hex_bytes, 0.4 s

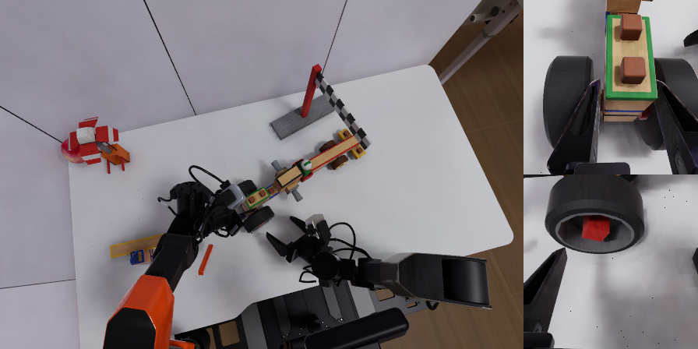R 50 771 77, -69 40 60, 71 52 48, 93. L -36 730 133, 69 61 40, 56 -8 -83, 39. Camera 823, 0 96 28, 100 0 0

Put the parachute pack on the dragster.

8008008008008008000008C87A85FA8367F27B094F
